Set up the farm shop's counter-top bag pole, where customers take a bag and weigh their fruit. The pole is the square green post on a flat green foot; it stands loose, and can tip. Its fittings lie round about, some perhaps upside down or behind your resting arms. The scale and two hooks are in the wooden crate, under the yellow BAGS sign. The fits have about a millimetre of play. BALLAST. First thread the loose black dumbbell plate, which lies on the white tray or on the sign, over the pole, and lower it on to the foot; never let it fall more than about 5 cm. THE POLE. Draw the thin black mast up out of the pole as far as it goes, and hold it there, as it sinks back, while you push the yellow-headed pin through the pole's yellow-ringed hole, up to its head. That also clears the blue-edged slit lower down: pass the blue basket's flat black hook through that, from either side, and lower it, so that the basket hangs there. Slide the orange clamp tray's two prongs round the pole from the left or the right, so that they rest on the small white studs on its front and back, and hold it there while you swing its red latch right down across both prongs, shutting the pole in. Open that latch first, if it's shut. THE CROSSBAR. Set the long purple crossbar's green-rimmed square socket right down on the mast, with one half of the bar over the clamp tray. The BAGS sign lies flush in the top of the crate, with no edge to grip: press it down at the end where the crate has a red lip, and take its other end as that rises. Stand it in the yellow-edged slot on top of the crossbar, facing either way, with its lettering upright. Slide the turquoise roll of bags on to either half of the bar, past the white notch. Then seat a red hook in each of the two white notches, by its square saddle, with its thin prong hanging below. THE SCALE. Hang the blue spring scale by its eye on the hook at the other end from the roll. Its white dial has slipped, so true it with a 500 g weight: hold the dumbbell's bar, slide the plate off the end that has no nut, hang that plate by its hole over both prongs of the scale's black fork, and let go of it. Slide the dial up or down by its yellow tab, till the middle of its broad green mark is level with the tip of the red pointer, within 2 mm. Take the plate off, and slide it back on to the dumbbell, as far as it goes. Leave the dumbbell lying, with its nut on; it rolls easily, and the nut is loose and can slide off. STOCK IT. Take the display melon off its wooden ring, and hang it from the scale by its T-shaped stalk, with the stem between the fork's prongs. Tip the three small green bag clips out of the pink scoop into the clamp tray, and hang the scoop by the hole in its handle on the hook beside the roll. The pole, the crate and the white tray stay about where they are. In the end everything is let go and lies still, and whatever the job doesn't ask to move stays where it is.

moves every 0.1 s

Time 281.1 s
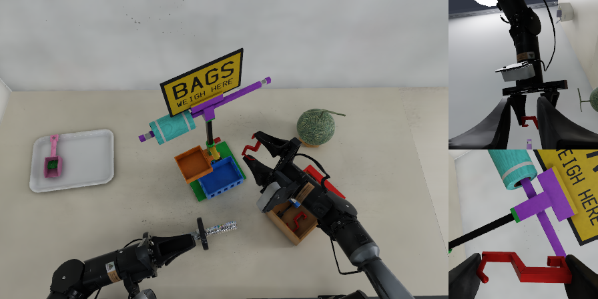C564 R516674338429503570529410534068 L485673285594493532503599512023

R517495534511510488490
R515496528509509490490
R517495529510510489490
R519494533511510488490
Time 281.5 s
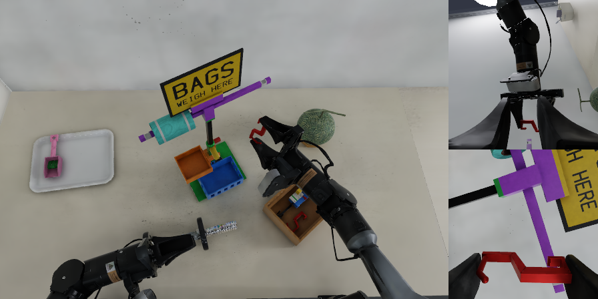C564 R520672348435502576520404520068 L485673285594493532503599512023

R516495527509509490490
R517495529509509489490
R518493531509510488490
R515494526508509490490
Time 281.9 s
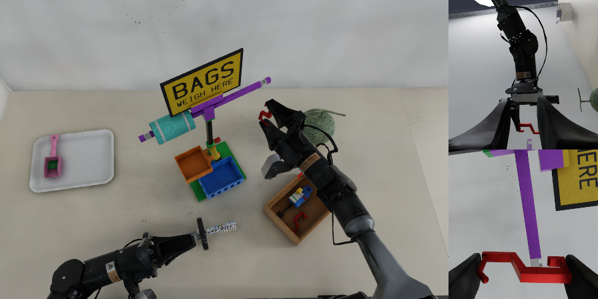C564 R524669358442500581509401507068 L485673285594493532503599512023

R513496525507508491490
R510497524506507492490
R510497524505507493490
R509497521504506494490
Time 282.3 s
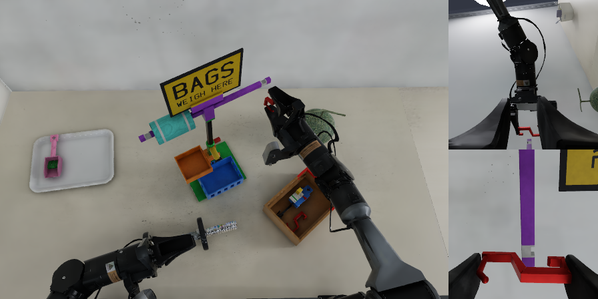C564 R527668366447498585500400498068 L485673285594493532503599512023

R507498514502505496490
R503500511501503497490
R499501509
R497502509
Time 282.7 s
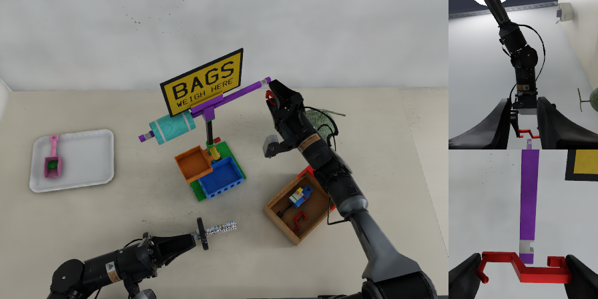C564 R527668370449498586497400496068 L485673285594493532503599512023

R496502508
R495502507
R494502507
R495502505
